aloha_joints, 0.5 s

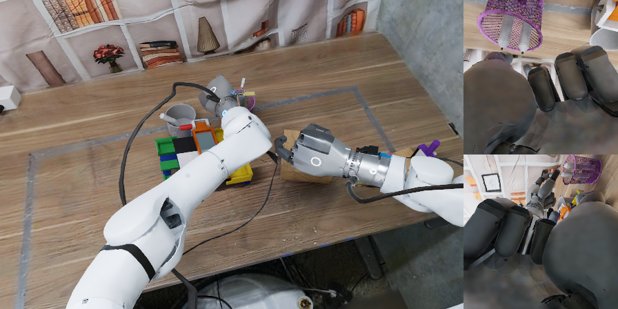R joints -91 -66 14 -134 -101 9 -10, 471 -178 210, 87 -7 -49, -29 -88 -39, 34, tips -36 -147 228, -31 -188 228, -10 -145 131, 11 -149 125, 27 -153 115. L joints 0 -3 74 -60 -21 58 39, 725 -108 139, 47 -45 -76, 75 65 9, 24, tips -27 148 234, -27 179 233, -4 146 139, 19 148 135, 33 153 123. Camera 48 86 875, 53 -15 -83, -27 -96 0
[-0.002, -0.044, 1.285, -1.053, -0.361, 1.010, 0.689, 0.26, -0.027, 0.148, 0.234, -0.027, 0.179, 0.233, -0.004, 0.146, 0.139, 0.019, 0.148, 0.135, 0.033, 0.153, 0.123, -1.594, -1.152, 0.236, -2.335, -1.760, 0.160, -0.183, 0.36, -0.036, -0.147, 0.228, -0.031, -0.188, 0.228, -0.010, -0.145, 0.131, 0.011, -0.149, 0.125, 0.027, -0.153, 0.115]

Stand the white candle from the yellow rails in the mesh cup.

[-0.033, 0.030, 1.252, -1.240, -0.394, 1.150, 0.688, 0.28, -0.027, 0.149, 0.234, -0.026, 0.179, 0.233, -0.004, 0.146, 0.139, 0.019, 0.148, 0.135, 0.033, 0.153, 0.123, -1.594, -1.152, 0.236, -2.335, -1.760, 0.160, -0.183, 0.38, -0.036, -0.147, 0.228, -0.031, -0.187, 0.228, -0.010, -0.145, 0.131, 0.011, -0.149, 0.125, 0.027, -0.153, 0.115]
